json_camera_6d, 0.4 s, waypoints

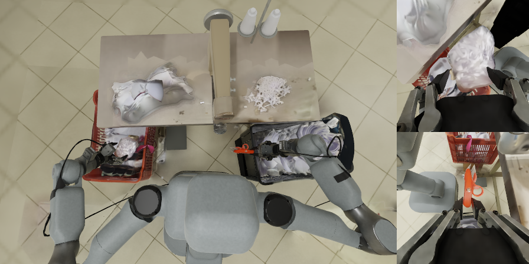R 266 100 1074, -57 13 81, 0 -99 16, 21. L -382 88 1080, 37 -20 91, 72 68 -14, 81. Camera 1138, 0 -16 -99
{"right": {"position": [0.266, 0.100, 1.074], "rotation": [-0.824, -0.092, -0.560, 0.001, -0.987, 0.161], "gripper": 0.021}, "left": {"position": [-0.382, 0.088, 1.080], "rotation": [0.593, -0.702, -0.394, 0.716, 0.684, -0.141], "gripper": 0.081}}

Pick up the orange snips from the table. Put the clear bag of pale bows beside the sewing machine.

{"right": {"position": [0.259, 0.102, 1.073], "rotation": [-0.822, -0.083, -0.563, -0.009, -0.987, 0.160], "gripper": 0.000}, "left": {"position": [-0.292, 0.032, 1.026], "rotation": [0.697, -0.518, -0.496, 0.526, 0.839, -0.137], "gripper": 0.040}}
